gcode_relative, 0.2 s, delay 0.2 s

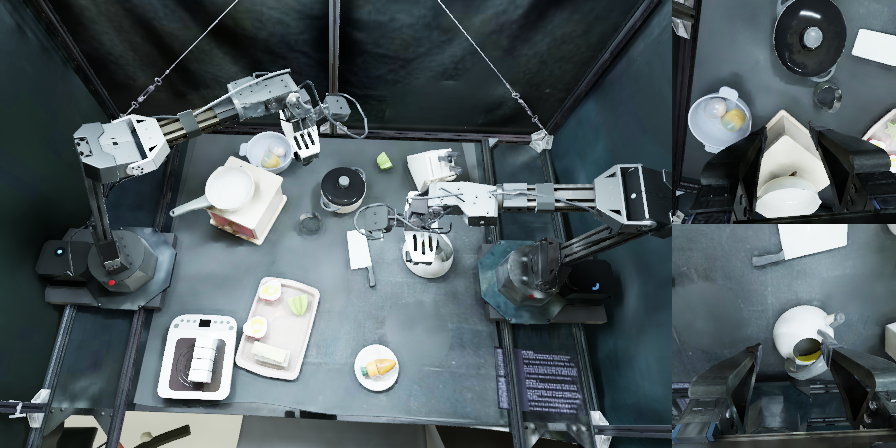R 35 -189 158, 1 3 -100, 100 1 1, 58. L 239 63 188, 3 -10 -99, -92 -40 2, 42. Camera -320 -19 1040, 41 0 -91, 3 -100 2

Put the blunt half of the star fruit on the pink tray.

T1 G91 G1 X50.4 Y7.6 Z-4.0 A2.1 B-0.4 C-11.2 S57.5
T2 G91 G1 X4.8 Y25.9 Z8.4 A1.0 B0.5 C1.2 S41.5
